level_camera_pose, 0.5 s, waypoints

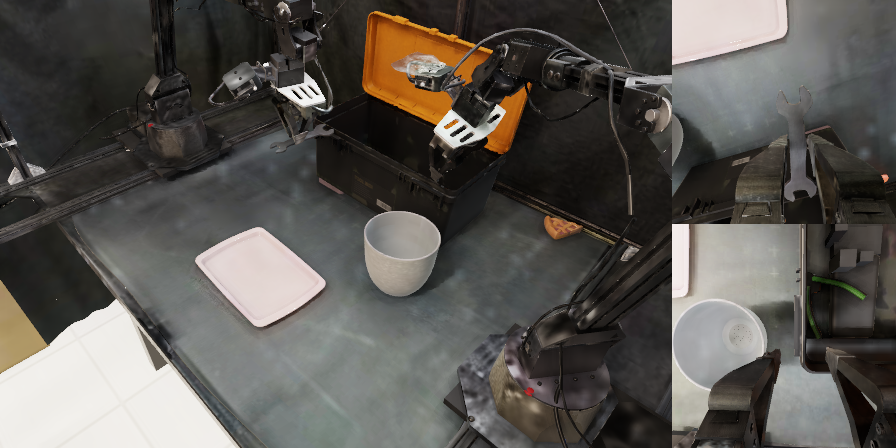R 179 424 665, -27 93 25, 69 0 72, 37. L -73 412 749, -9 99 11, -51 -14 85, 16. Camera 610, 0 63 77, 100 0 0
R545606416473593525569500572037 L482603437491599511449486585016

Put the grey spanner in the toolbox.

R544606416472593526569500573038 L502596460485598515455479587000
